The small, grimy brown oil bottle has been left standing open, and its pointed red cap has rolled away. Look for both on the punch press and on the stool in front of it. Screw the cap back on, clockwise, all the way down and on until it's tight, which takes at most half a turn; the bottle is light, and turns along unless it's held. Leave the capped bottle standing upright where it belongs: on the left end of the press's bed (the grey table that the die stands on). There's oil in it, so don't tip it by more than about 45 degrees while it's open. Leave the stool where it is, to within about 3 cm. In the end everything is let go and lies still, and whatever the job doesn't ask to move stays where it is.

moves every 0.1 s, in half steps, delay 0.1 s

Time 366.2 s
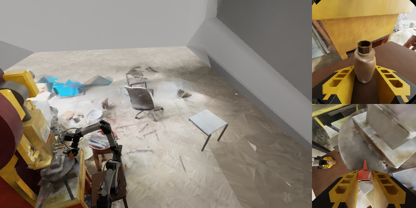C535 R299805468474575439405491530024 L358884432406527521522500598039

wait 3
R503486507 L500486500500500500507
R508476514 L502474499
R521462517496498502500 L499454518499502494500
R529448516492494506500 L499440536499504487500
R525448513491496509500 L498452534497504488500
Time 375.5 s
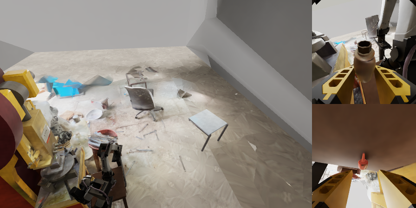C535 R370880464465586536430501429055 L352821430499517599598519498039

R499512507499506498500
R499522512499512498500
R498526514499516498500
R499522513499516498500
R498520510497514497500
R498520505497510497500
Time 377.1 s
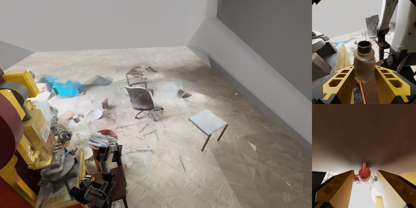C535 R369887466466586538425500434048 L352821430499517599598519498039

R501504508
R501502508
R503502507501500497495
R500502504502500499495
R500500500500500500494
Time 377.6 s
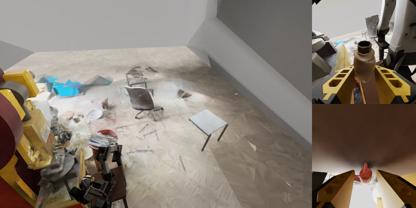C535 R369887468469587539424501435043 L352821430499517599598519498039

hold
hold
hold
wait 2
R500500500500500500495
R500500500500500500495
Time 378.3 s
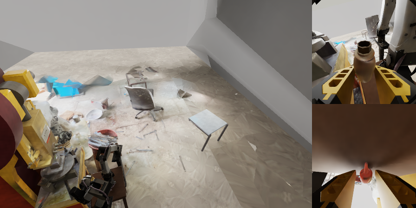C535 R369887468469587539424501435039 L352821430499517599598519498039

R500500500500500500494
R500500500500500500494
R500500500500500500494
R500500500500500500494
R500500500500500500494
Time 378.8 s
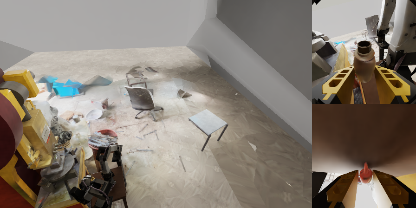C535 R369887468469587539424501435028 L352821430499517599598519498039

R500500500500500500494
R500500500500500500495
R500500500500500500495
hold
R500500500500500500507
hold
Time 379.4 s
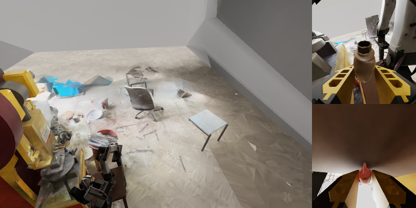C535 R369887468469587539424501435025 L352821430499517599598519498039

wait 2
R501486497
R501472497
R510448484493500494500
R519426465484500488500
R518436461482500489500
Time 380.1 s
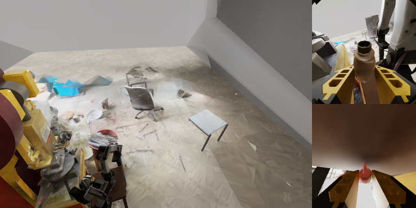C535 R370883469470586541423504436025 L352821430499517599598519498039

R527440457475500483500
R535440460474500477500
R533440461474500477500
R534436454471502474500 L502498499
R538432459469504470500 L502498499501502502500
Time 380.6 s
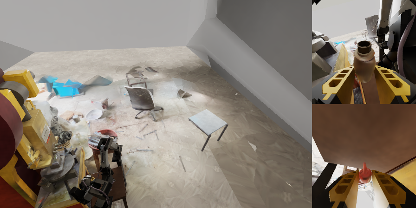C535 R374872461480594527423502436025 L352821430499517599598519498039

R531442466473504475500
R531436462471504474500 L504498500503504501500
R533432466470504472500 L507498501
R527440468474502477500 L507498501
R527432464469502475500 L509500500503506501500
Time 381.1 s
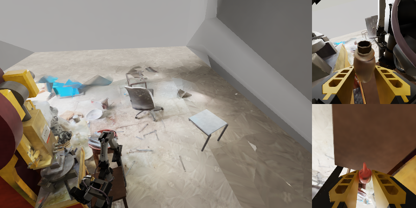C535 R379861454495599510422503438025 L353821430499516599598520497039

R527426464468504473500 L509502500
R522432466470504476500 L510502502
R522422462467502475500 L510504502499504498500
R522416462464502473500 L512506503499506498500
R520422462466502478500 L512504503
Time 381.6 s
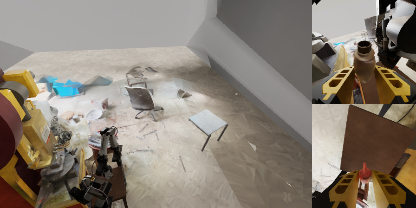C535 R382851450509599494420504440025 L353821430501516599598519496039

R519412459463502475500 L513502505501506502500
R520404461462502473500 L516504506499506498500
R514412463466502478500 L516506506499506498500
R516402462461500476500 L517508508498506496500
R516398467458500475500 L519510509498508496500
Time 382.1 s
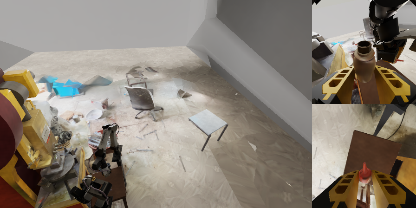C535 R384838445522594475418504442025 L355822431504516599598518493039

R514408472464500479500 L519510507498506496500
R514400472459498477500 L521514508496506495500
R511394475457498473500 L526518510495508494500
R511406480463496477500 L521516508496506495500
R511396480459494477500 L526518510496506495500
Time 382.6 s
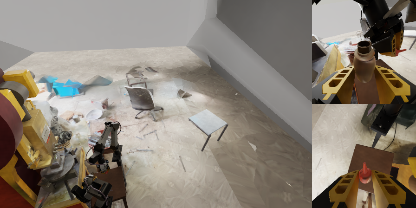C535 R383824442534583455417504445025 L359822433510517598598515487039

R510390482455492474500 L534520513493510494500
R501382487449492470500 L547522516492514493500
R499380487444490468500 L551520516493516494500
R494392492443488466500 L558512518498520501500
R492402493443486466500 L565508517499524503500
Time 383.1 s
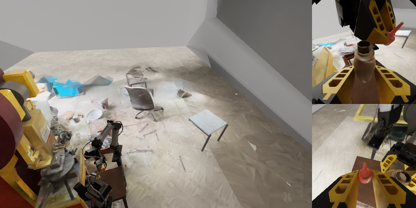C535 R380812441545565439417506445025 L366823437520519596596514477039

R499422494456486476500 L548508509500516500500
R499438492462486480500 L539504504501514502500
R492452493465488481500 L541502503503516501500
R488460492473492488500 L537504503503514501500
R496470486477494493500 L530502499503510501500
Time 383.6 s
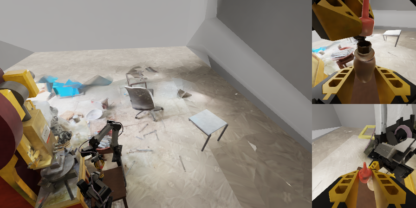C535 R377803441556541428420507441025 L373822440532518593592518465039

R504476480480494496500 L527502497503510501500
R513482481486496493500 L524504496501508497500
R522492486497496488500 L520506495501506497500
R528498490502498486500 L517508494
R530496489501496488500 L515510493
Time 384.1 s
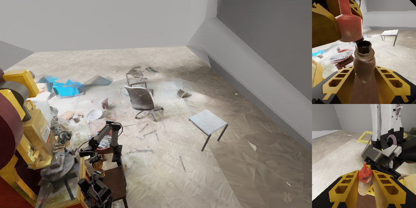C535 R376802437556536425420499440025 L375821441534517593591520463039

R529498491504498489500 L515512493498502495500
R525496493502498490500 L516512493498502495500
R523496496503498492500 L513508494
R523496496504498494500 L507504497
R519494498
